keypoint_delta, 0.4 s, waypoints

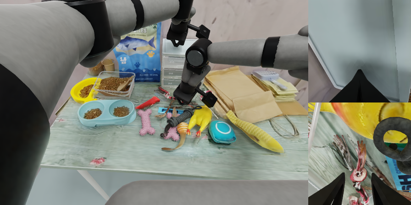R 124 449 450, 2 96 26, -59 22 -78, 37. L 90 285 612, 2 90 43, -31 42 -85, 0. Base. Camera 478, 0 72 70, 100 0 0

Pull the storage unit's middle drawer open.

R498452492501498504492499500 L501505500501502496501502496 B500500500
